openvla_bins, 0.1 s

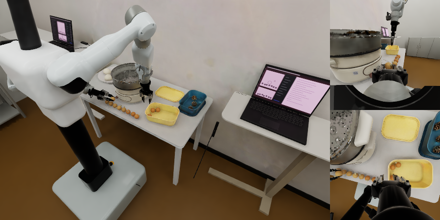R -133 -57 1233, -3 67 74, 95 26 -19, 44. L -411 -88 1333, 94 34 8, -18 67 -72, 36. Camera 913, 0 -74 -68

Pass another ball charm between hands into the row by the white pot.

133 128 130 129 131 132 141 118 125 132 129 129 131 67
